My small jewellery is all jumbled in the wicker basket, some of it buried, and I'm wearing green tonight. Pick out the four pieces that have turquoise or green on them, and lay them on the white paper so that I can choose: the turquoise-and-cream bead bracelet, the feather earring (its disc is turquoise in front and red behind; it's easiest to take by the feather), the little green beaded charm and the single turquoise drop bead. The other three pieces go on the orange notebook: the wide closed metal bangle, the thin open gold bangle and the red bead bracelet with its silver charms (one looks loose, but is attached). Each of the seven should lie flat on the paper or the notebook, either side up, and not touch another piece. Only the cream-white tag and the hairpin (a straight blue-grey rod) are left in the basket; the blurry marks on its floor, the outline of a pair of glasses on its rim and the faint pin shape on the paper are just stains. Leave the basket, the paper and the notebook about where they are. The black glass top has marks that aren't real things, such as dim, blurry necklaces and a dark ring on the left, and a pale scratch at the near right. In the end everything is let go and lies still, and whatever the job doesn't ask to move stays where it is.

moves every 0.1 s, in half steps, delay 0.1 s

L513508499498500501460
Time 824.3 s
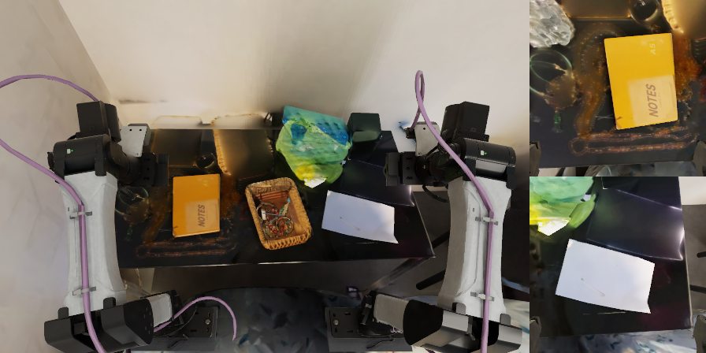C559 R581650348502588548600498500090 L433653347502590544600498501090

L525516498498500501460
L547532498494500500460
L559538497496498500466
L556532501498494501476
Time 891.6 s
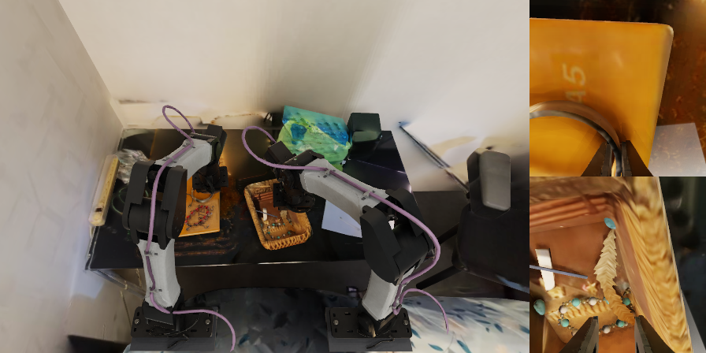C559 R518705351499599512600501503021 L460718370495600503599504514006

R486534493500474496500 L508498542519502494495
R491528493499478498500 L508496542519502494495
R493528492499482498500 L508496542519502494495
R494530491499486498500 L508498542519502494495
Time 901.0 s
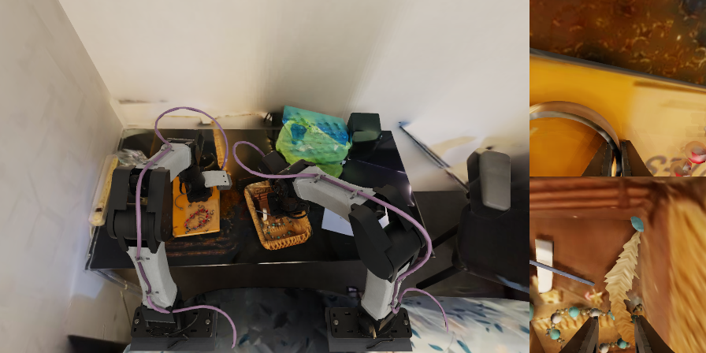C559 R516712350499599512598499519021 L455718363511599498529495405005

L506494521509500496495
L506494521509500496495
L506494519509500496495
L500496506
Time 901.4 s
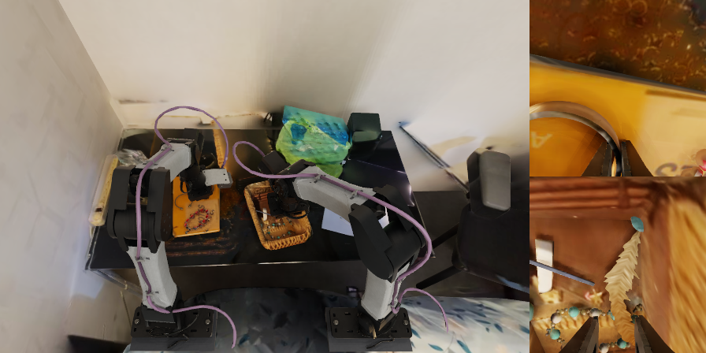C559 R516712350499599512598499519021 L456718366514599502529498404005

L498496494
L497496486
L495496483493500503495
L495496483493500503495
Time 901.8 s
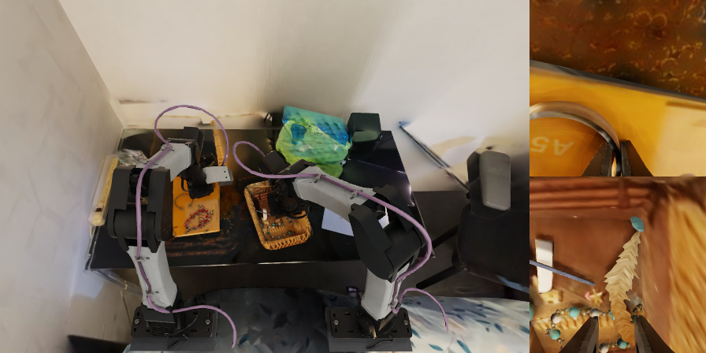C559 R516712350499599512598499519021 L457718368515599506529501404005

L496496484493500503495
L495496489
L496496491
L496496495
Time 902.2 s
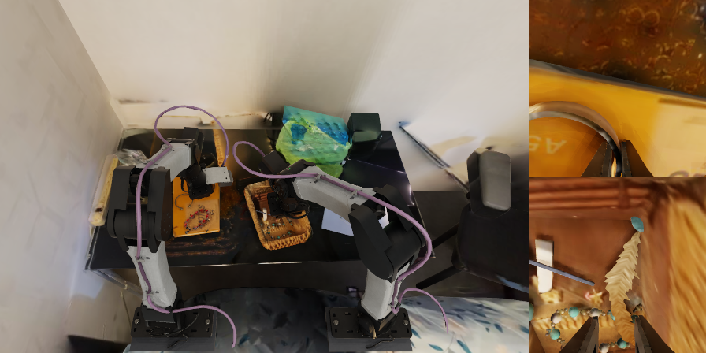C559 R516712350499599512598499519021 L456718367514599504529499404005

L497496499
L497496503
L498496505
L499496507
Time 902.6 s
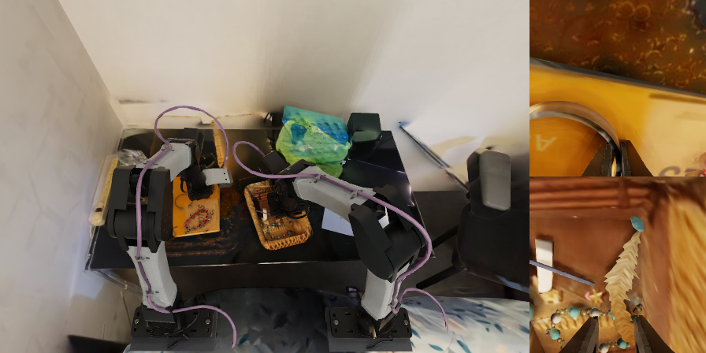C559 R516712350499599512598499519021 L456718366514599502529498404005

L499496509
L501496508
L500498506
L502498504
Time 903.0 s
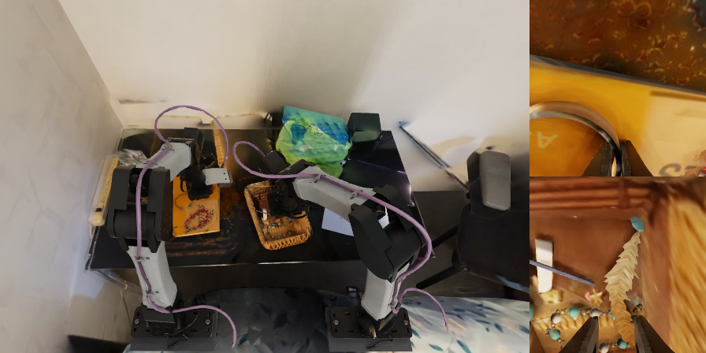C559 R516712350499599512598499519021 L456718366513599502529498404005

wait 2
R494510496 L501498502502500499514
R489520489 L501500502502500499511
R492532490 L501500502502500499508
R495542489
R501542491 L500494500
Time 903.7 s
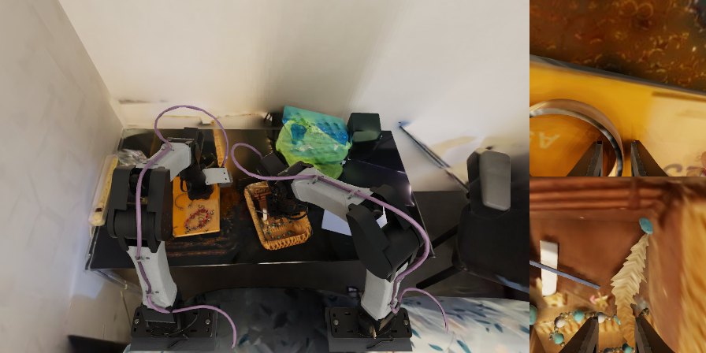C559 R514714350498599513598499521021 L456718366513599502529498404016

R502538495 L501490497
R498532496 L501472497
R500528496 L501454497
R500522496 L500426500
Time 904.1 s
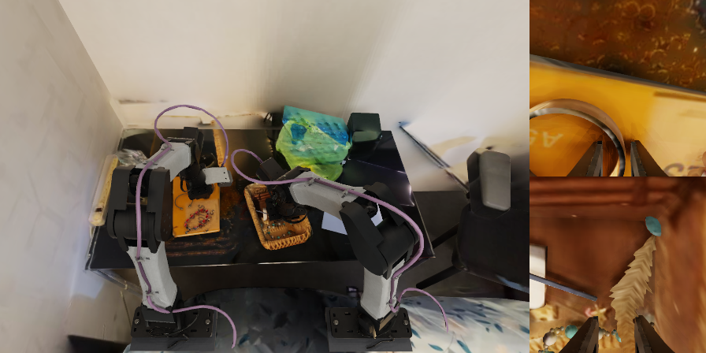C559 R514719349498599512598499521021 L456717367513599503529499404016

R500516494 L498410496
R500512494 L498430490
R494510491 L500436483494500500500
R490510491 L500440478491500499500
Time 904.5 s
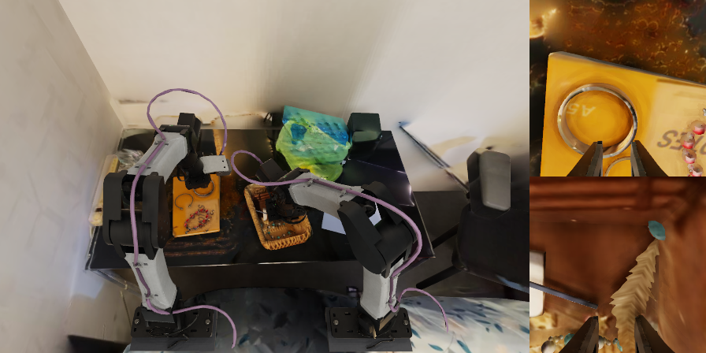C559 R514720350498599513598499520021 L456705369513599507529503404016

R492510490 L499454481491500499500
R488510492 L500460485
R484510492 L501468482494500500500
R481510490 L500478485
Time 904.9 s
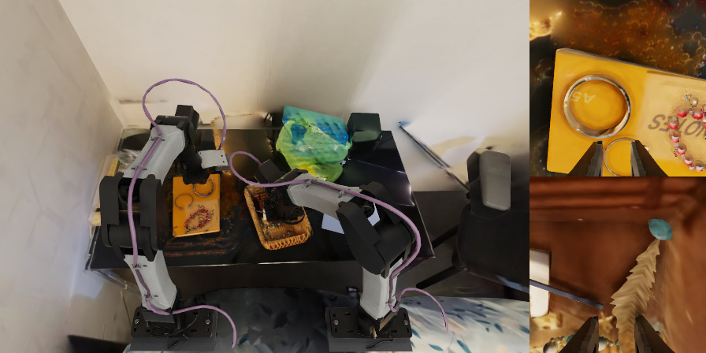C559 R513720350498599514598499520021 L456698369513599505529501404016

R480510489 L500484489
R487510490 L498490490
R494510490 L500492494
R499496492 L500492496
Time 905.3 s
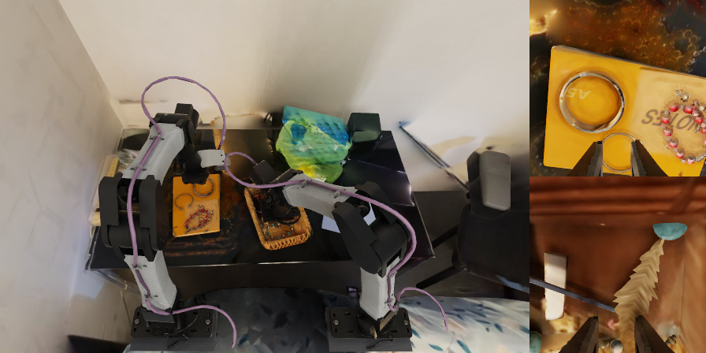C559 R510720350498599514598499521021 L456697368513599503529499404016

R499486492 L500492496
R499486492 L499492498
R501478493507502501521 L499492498
R504476494514502503521 L500496500
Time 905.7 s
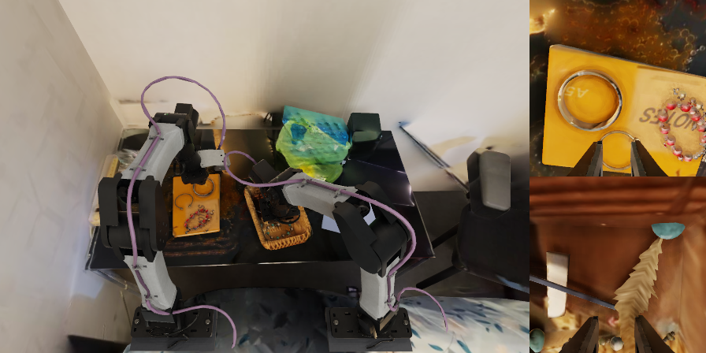C559 R510720350498599514598499520025 L456696367513599503529499404016

R507472495519502503512
R506468500519502505500
R506470504517504504500
R510474503512504504500
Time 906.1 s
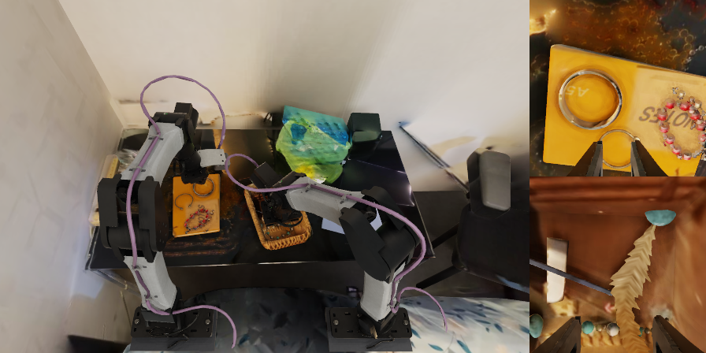C559 R511718348498598518598498521041 L456695367513599503529499404016

R513476499508504503500
R514478497505502502500
R511482500505502502500
R509486496
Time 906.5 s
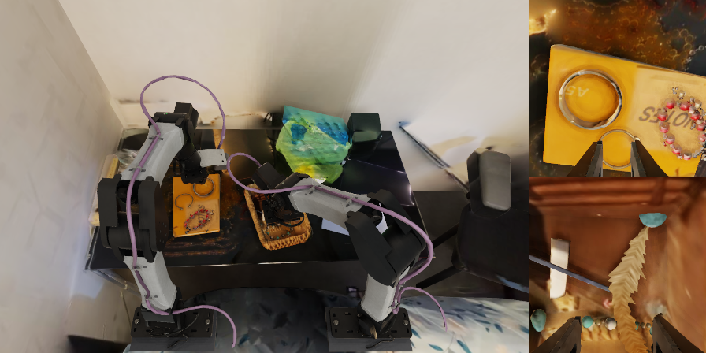C559 R512715348497598521598499521041 L456695367513599503529499404016

R509490496
R509490496
R507488497
R506488500
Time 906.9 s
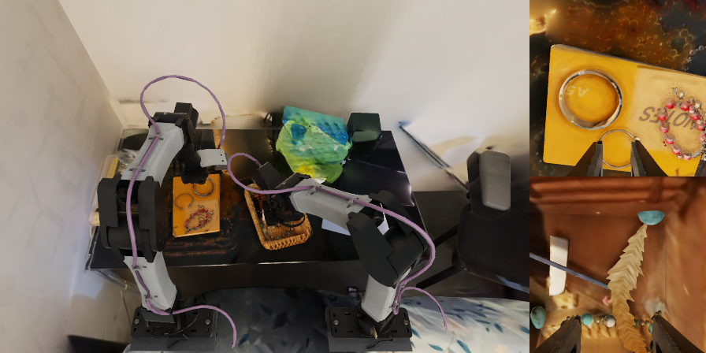C559 R512715348497598521598499521041 L456695367513599503529499404016

R504492500
R504498500
R504502500
hold
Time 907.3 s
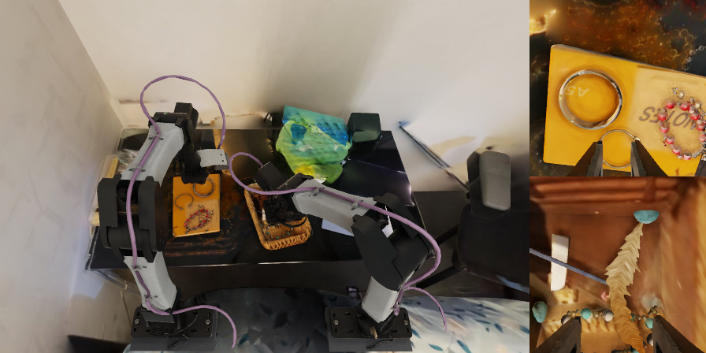C559 R513714348496597522598499521041 L456695367513599503529499404016

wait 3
R503512503495500493494
R505520507492498490494
R505520507489498489500
R503524507489498489500
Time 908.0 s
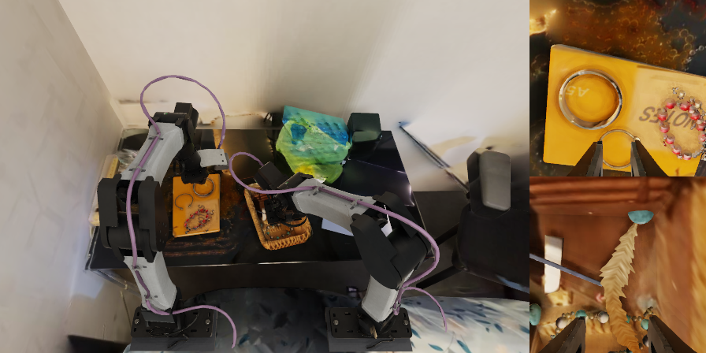C559 R514715348498598521598498520036 L456695367513599503529499404016

R502522506492496490500
R502522504492496490500
R502524506490496491500
R501524508490496491500
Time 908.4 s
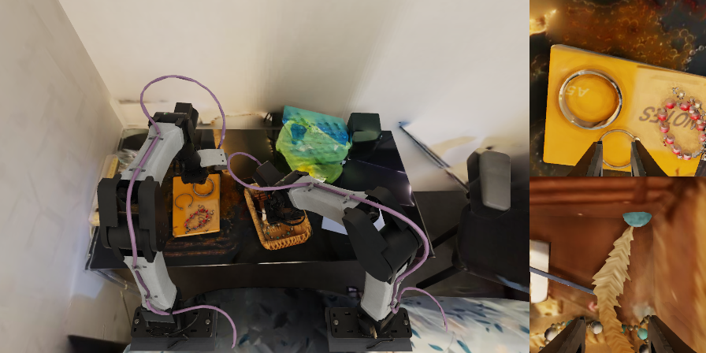C559 R514717349502598518598495520036 L456695367513599503529499404016

R500520506493496492500
R499516503493496494500
R498510501496496495500
R498508501497496497500
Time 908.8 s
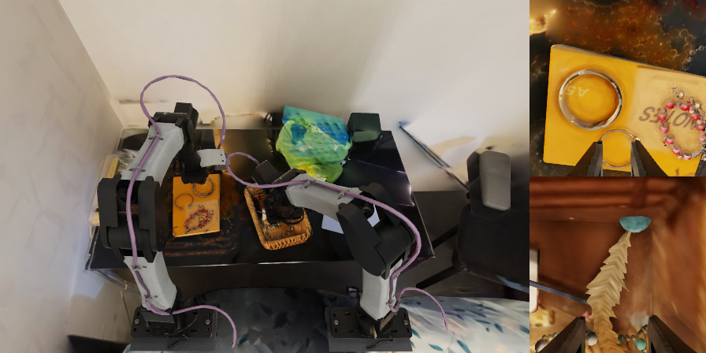C559 R515719350504599516598493521036 L456695367513599503529499404016

R498508501
R496508502
R496508502
R498506501
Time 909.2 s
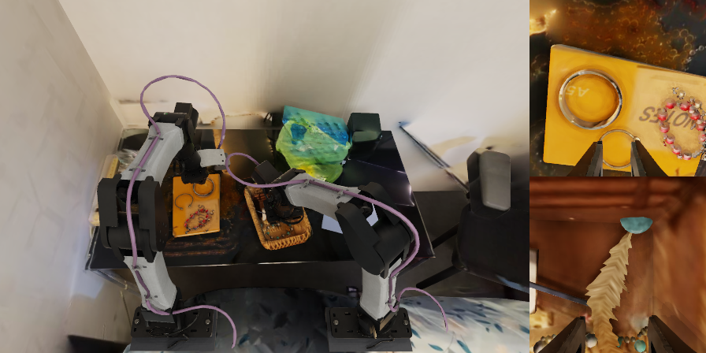C559 R514720350504599515597492522036 L456695367513599503529499404016

hold
hold
hold
R500506500
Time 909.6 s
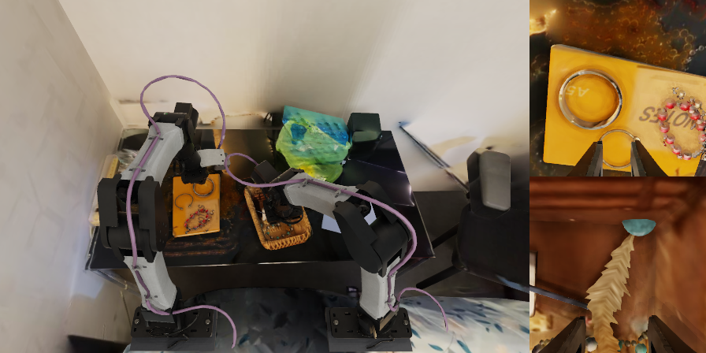C559 R514720350505599515597492522036 L456695367513599503529499404016

R498512501
R500516500
R500518500
R499520498
R501520497
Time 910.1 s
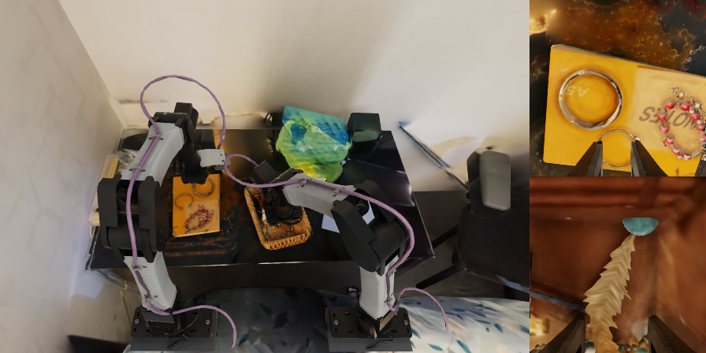C559 R514721350505599514597492522036 L456695367513599503529499404016

R502518495
R504516494
R504514494
R504516494
R504514494
R504514494
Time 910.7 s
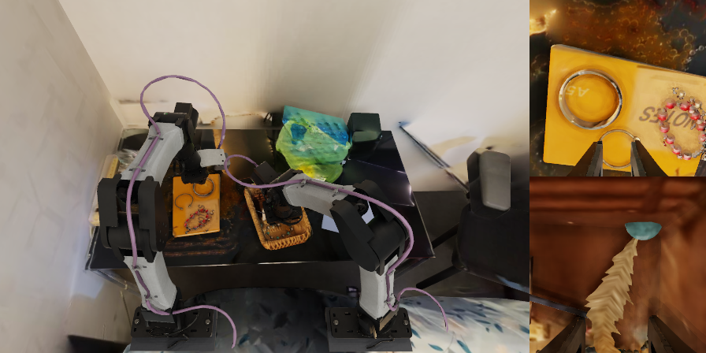C559 R514722350505599515597492522036 L456695367513599503529499404016

R502514495
R504514494
R504514494
R504514494
R502514495
R504514494
R504514494
R504514494497500499464
R504514494497500499464
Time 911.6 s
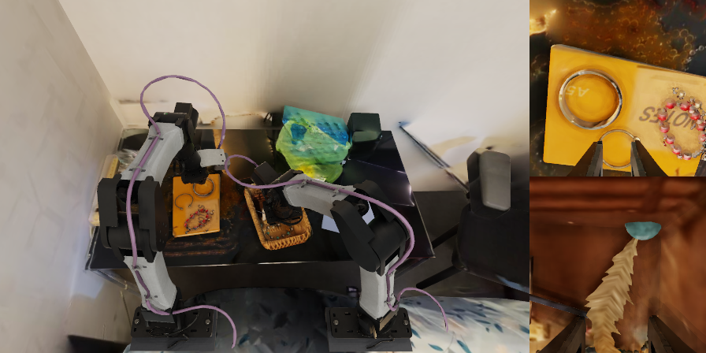C559 R514722350504599515597492522032 L456695367513599503529499404016

R506514493497500497473
R508514493497500497473
R508514493497500497473
R508514493
R508514493
R507514491
R508514493
R508514493
R507514491
R508514493
R508514493
R507514491
R507514491
R508514493
R508514493
R508514493
R508504493
R507494491
R507474491
R506454493
R504426494
R501398497
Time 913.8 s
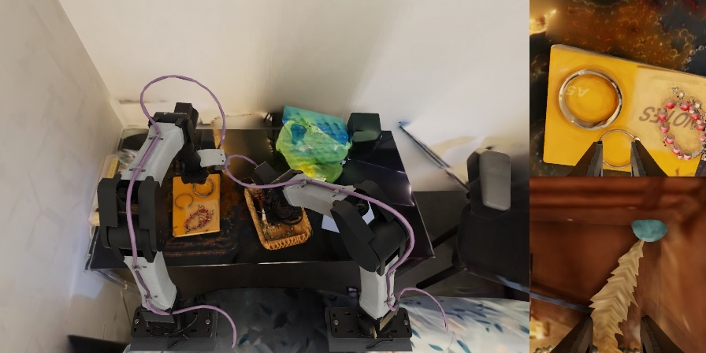C559 R515722349505599514597492523027 L456695367513599503529499404016

R497396503
R508388499503498503490
R519388494503494501490
R521410494
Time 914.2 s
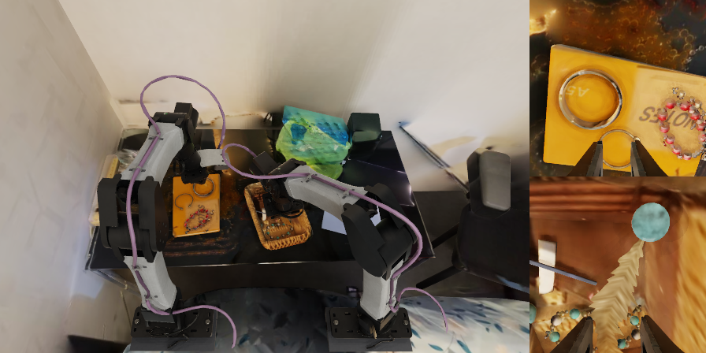C559 R514711350505599514597492523027 L456695367513599503529499404016

R545424493501486502490
R566440488501478502490
R566450488501476502490
R570460482501470502490
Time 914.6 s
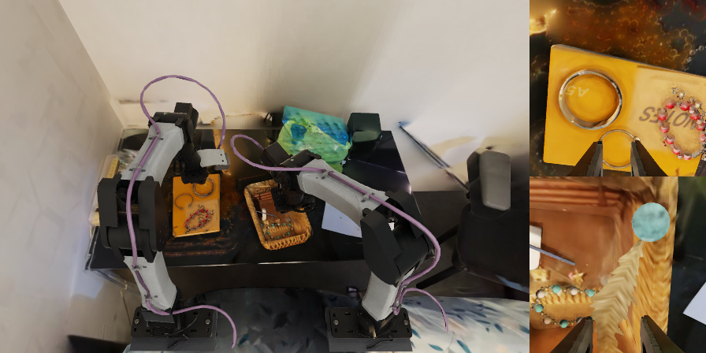C559 R522703350505599514596491528027 L456695367513599503529499404016

R569470483500464504490
R574476481500462504490
R577474488502460506490
R574474491503456507490
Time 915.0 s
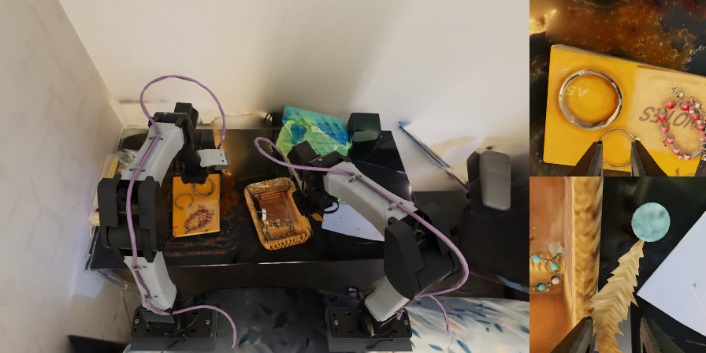C559 R536701348505599512591490540027 L456695367513599503529499404016

R568474492506456509490
R566484493506454509490 L498502494500498500506
R565494491506452509490 L495506489500494500506
R560498493505452507490 L493508483500492500500
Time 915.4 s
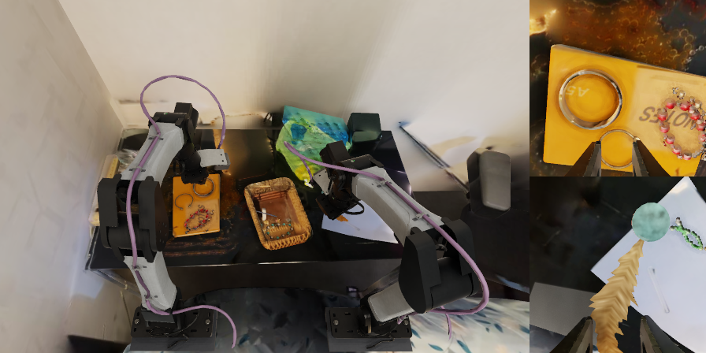C559 R550701346502599511583492555027 L456696367513599503529499404019

R559508496506452509490 L488512470500486500500
R556512499507452508490 L484510466504480498500
R556516499507452508490 L479504465506474500500
R552522500510454509490 L476506462509470501500
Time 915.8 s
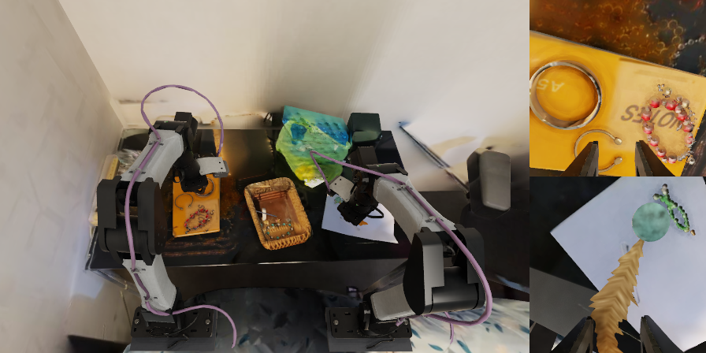C559 R563706344499600509573494568027 L455700361513599499534495406021

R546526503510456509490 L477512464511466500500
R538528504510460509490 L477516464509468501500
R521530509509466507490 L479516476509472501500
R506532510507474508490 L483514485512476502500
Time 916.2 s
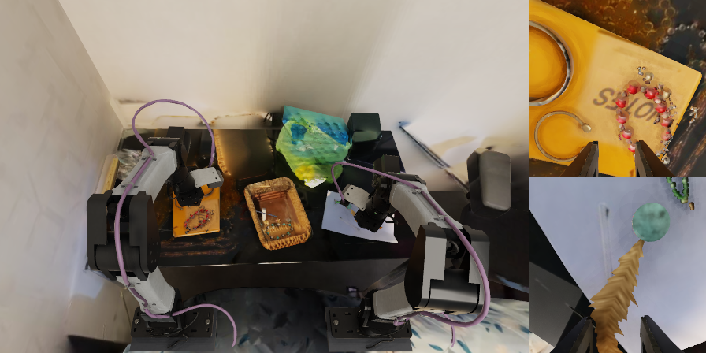C559 R573712342496599510561495579027 L452704353513599501547494412021

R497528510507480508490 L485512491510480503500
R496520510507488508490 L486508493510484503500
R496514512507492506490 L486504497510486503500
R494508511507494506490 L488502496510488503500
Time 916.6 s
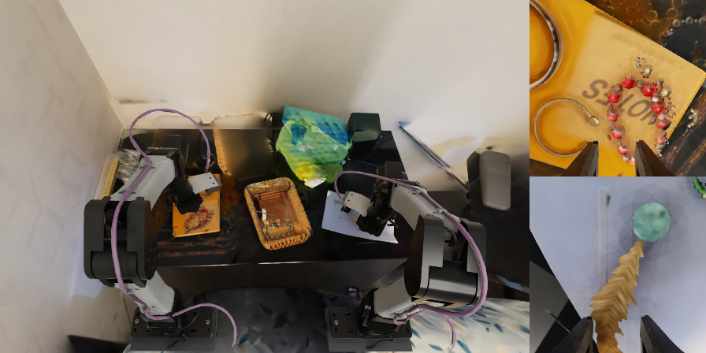C559 R575718342495599510554494584027 L450707351513599502555495416021

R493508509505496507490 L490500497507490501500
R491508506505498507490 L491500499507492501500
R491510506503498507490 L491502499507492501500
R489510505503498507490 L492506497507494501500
